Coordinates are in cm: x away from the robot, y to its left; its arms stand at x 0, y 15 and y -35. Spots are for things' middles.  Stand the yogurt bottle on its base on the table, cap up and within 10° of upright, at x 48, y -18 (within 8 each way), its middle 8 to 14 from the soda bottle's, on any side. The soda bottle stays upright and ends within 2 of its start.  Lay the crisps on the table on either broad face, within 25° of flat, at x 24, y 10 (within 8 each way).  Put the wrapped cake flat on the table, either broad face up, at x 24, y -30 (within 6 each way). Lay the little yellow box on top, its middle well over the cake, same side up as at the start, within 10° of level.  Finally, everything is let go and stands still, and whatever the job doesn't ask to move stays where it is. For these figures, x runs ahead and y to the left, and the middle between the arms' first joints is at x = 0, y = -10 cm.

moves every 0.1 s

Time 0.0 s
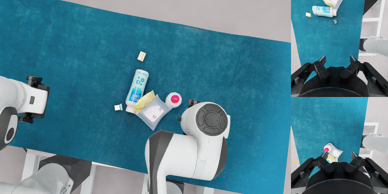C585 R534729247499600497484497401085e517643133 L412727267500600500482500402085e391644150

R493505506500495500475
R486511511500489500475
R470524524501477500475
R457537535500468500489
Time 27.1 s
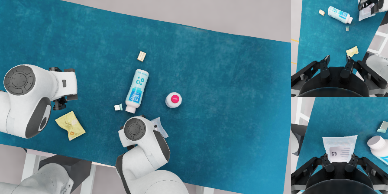C585 R505788236514599492471512595069e520635175 L432737279499600504515504401058e398638167

R542501484497535497490 L574544557496468498500
R540505494498526498490 L573543557496468498500
R534510499499520498490 L572542557497468498500
R521514501500513499490 L570542557498467499500
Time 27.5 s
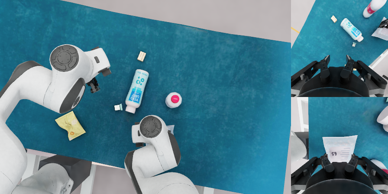C585 R515789233513598485496516599069e522635173 L453749292500600502547502412058e406636194

R512519502500509498490 L571542557498467499500
R506521503500505498490 L572542557498468499500
R504523505501503498490 L573543557498468499500
R504521506 L575544557499468499500
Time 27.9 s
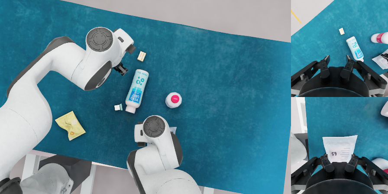C585 R517792232512598484500516599069e522636176 L473759306500600500574500433058e412643218

R504519507 L576545556499468500500
R504515507 L565546550499473500500
R505512508 L554548544499477501500
R505510509 L533545532499485502500
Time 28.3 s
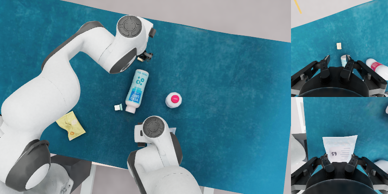C585 R516794231512598483500517599069e521636179 L493772318502600500589498455058e421656236

R505509510 L517541522499491503500
R504509510 L507531514500495503500
R504509510 L502522510501497502500
R504509509501502499516 L502512508
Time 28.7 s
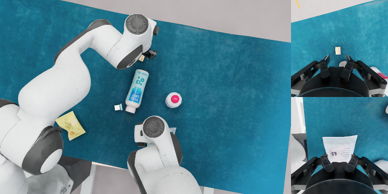C585 R517794231512598483500517599069e521636179 L495782320501600498592498460058e426663242

R504509509501502499516 L502506507
R504509509501502499516 L503503507
R504509509501502499513 L503503506
R504509509 L503503506
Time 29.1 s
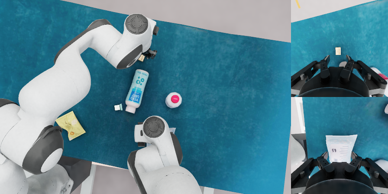C585 R517794232512598484501516599084e521636180 L495782321501600498592498460058e426664242

R504509508 L503504506
R504508506 L503504506
R503507503 L502504506
R502504501 L502504506
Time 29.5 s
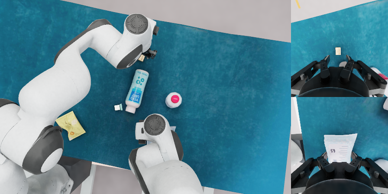C585 R517796233513598484502516599084e521637184 L495782321501600498592498460058e426664242

L502504506
L503504505
L503504505
L503504505
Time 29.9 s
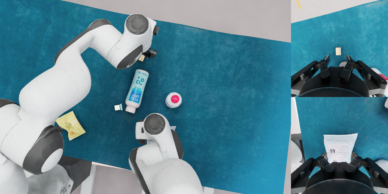C585 R518796233513598484502516599084e520637185 L495782321501600498592499460058e426664242

L503504505
L502504505
L502504505
L502504504
L502504504
L502504504
L502504504
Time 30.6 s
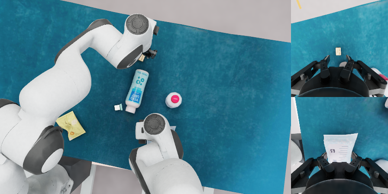C585 R518796233513598484502516599084e520637185 L495782321501600499592499461058e426664242

L502504504
L503504504
L503503503
L502502502
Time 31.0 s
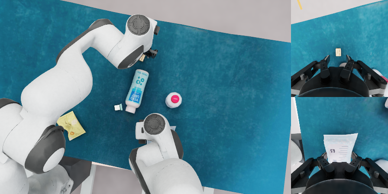C585 R518796233513598484502516599084e520637185 L495783322500600499592500461058e427664242

hold
hold
hold
hold
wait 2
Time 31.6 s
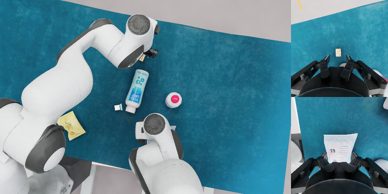C585 R518796234513598484502516599084e521637184 L496783322500600500592500461058e427665243

hold
R500500498
R500500498
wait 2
R498486501 L500509500
R496472503 L500517500
R502452504 L500525500
R506437506 L500530499
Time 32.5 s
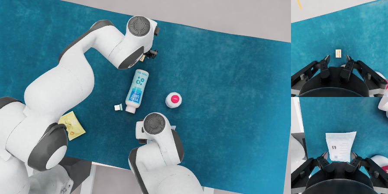C585 R519790234515598484503516599084e523636175 L495787322500600500592500461058e427666244

R519425506 L500528499
R531420504501499503500 L500524500
R543424502501499504500 L500517500500499500500
R551431501500499504500 L500512501
